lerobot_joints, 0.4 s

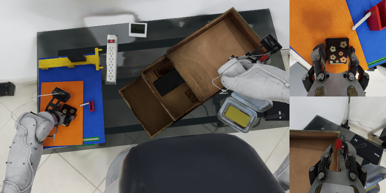R joints 20 -47 -59 -91 115 41 -68, 476 -497 166, 39 -76 -53, -87 -48 5, 35. L joints 89 -46 -80 -94 52 -22 -56, 361 369 26, 31 -18 -94, -52 -86 -1, 69. Camera 185 28 1056, 20 -2 -98, -11 -99 0
{"right_j1.pos": 20.2, "right_j2.pos": -47.1, "right_j3.pos": -59.0, "right_j4.pos": -91.2, "right_j5.pos": 114.6, "right_j6.pos": 41.3, "right_j7.pos": -67.8, "right_grip.pos": 29, "left_j1.pos": 89.4, "left_j2.pos": -46.1, "left_j3.pos": -80.5, "left_j4.pos": -93.8, "left_j5.pos": 51.7, "left_j6.pos": -22.2, "left_j7.pos": -56.1, "left_grip.pos": 57}

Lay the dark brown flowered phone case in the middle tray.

{"right_j1.pos": 20.1, "right_j2.pos": -47.1, "right_j3.pos": -59.0, "right_j4.pos": -91.2, "right_j5.pos": 114.6, "right_j6.pos": 41.3, "right_j7.pos": -67.8, "right_grip.pos": 30, "left_j1.pos": 90.1, "left_j2.pos": -45.8, "left_j3.pos": -80.8, "left_j4.pos": -94.2, "left_j5.pos": 51.4, "left_j6.pos": -22.2, "left_j7.pos": -56.1, "left_grip.pos": 23}
